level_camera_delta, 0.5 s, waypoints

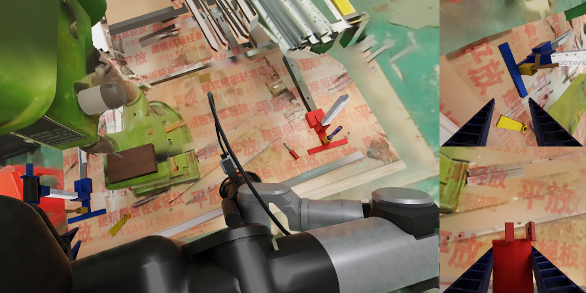R -32 796 125, -21 87 45, 90 -1 44, 52. L -560 765 -61, -20 77 61, 14 -59 79, 53. Camera 843, -11 95 29, 99 11 0

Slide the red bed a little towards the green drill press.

R494498496500510500459 L501502505488477466499
